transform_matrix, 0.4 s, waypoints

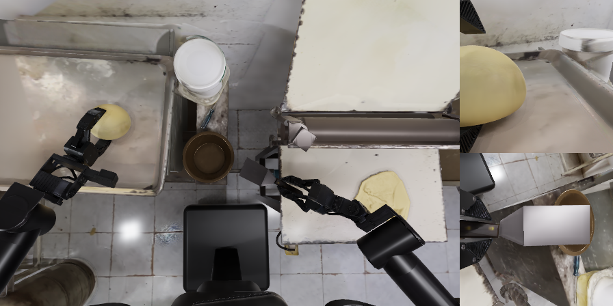R 284 -188 97, 29 60 -74, 90 -44 -1, 23. L 495 366 176, 84 -30 -45, -41 17 -89, 103. Camera 302 7 931, 11 -2 -99, 0 -100 2
right matrix: 0.329 0.900 0.286 0.284 0.668 -0.436 0.603 -0.188 0.668 -0.008 -0.744 0.097; gripper: 0.023
left matrix: -0.346 -0.415 0.841 0.495 -0.938 0.165 -0.305 0.366 -0.013 -0.895 -0.446 0.176; gripper: 0.103

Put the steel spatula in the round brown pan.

right matrix: 0.390 0.868 0.307 0.294 0.659 -0.496 0.565 -0.135 0.643 -0.019 -0.766 0.101; gripper: 0.000
left matrix: -0.347 -0.426 0.835 0.485 -0.938 0.163 -0.307 0.367 -0.005 -0.890 -0.456 0.171
